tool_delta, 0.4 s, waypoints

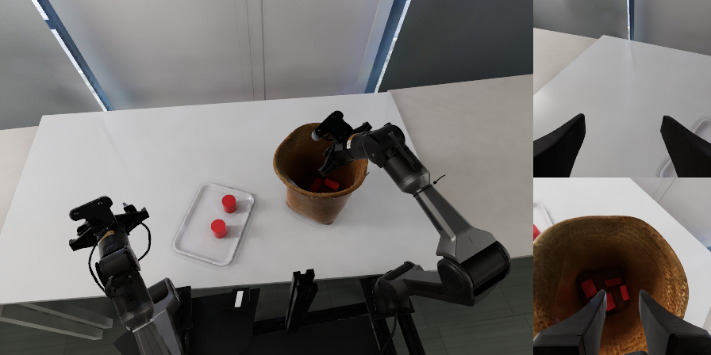R 153 673 495, -24 82 52, 70 -23 67, 35. L -393 692 330, -49 50 72, 85 10 51, 79. Camera 972, -2 85 53, 100 2 0

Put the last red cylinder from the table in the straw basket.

R512498474503509505501 L500500500500500500501
